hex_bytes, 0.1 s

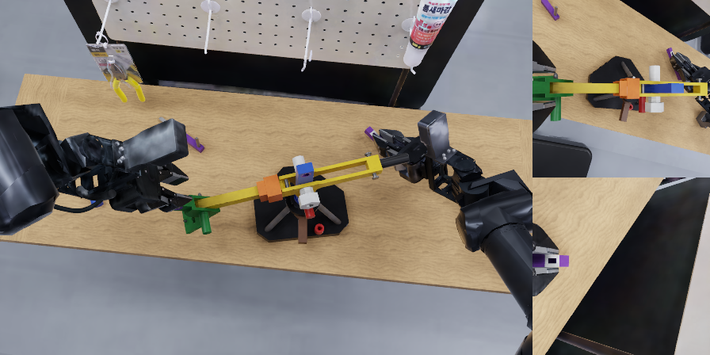R 240 1005 472, -57 50 65, 76 3 65, 13. L -136 776 280, 50 85 14, 22 3 -97, 28. Camera 1164, 0 93 36, 100 0 0

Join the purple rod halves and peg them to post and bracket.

86D7FF7B8800800800FFF800800800800800800BCB
